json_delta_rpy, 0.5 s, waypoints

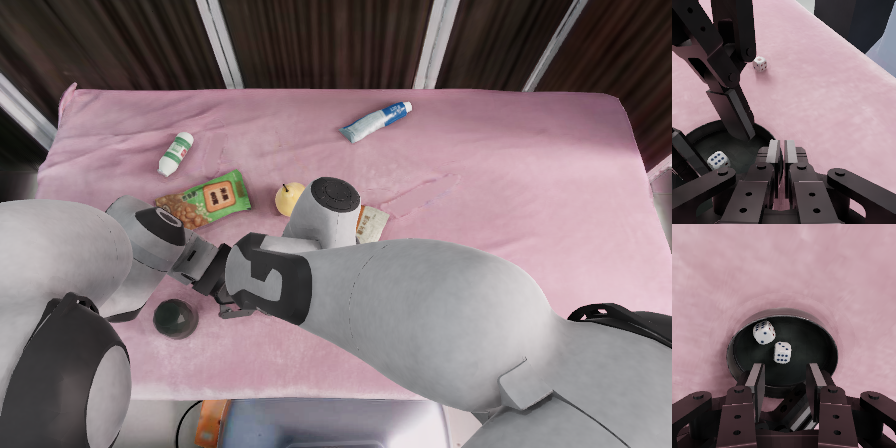R 431 72 44, -16 33 -93, -91 -42 1, 29. L 399 104 27, -41 -72 -56, -87 49 0, 4. Camera 232 -37 851, 38 0 -93, -3 -100 -1

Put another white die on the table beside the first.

{"right": {"position": {"x": 1.9, "y": 0.1, "z": 0.9}, "rotation": {"roll": 0.2, "pitch": 0.1, "yaw": 10.0}}, "left": {"rotation": {"roll": 0.0, "pitch": 0.0, "yaw": -0.1}, "grip": 0.00}}
